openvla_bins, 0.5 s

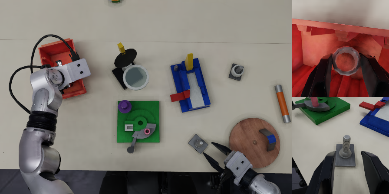R 178 147 786, -69 -50 53, 66 -73 17, 33. L -230 -63 853, 9 -13 99, 35 93 9, 34. Camera 851, 0 -21 -98

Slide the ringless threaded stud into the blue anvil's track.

110 118 147 128 130 129 99 128 128 128 128 129 129 68
